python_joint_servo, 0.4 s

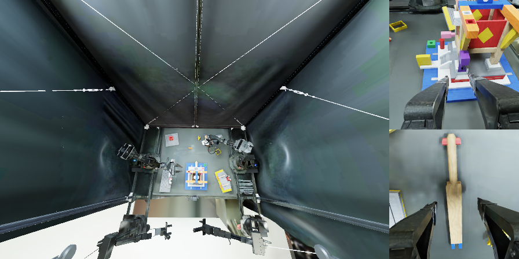R joints -33 14 20 -1 57 -134, 207 -150 41, 0 -2 -100, -21 98 -2, 49. L joints -22 -17 69 -28 -38 15, -73 126 139, -9 -95 -31, -100 8 6, 26. Camera -180 15 1234, 43 -1 -90, 1 -100 1
right.servo_j([-0.569, 0.236, 0.349, -0.009, 0.987, -2.337])
right.gripper.move(0.049)
left.servo_j([-0.383, -0.300, 1.206, -0.487, -0.656, 0.253])
left.gripper.move(0.026)

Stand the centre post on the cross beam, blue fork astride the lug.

right.servo_j([-0.568, 0.256, 0.385, -0.013, 0.924, -2.333])
right.gripper.move(0.050)
left.gripper.move(0.027)
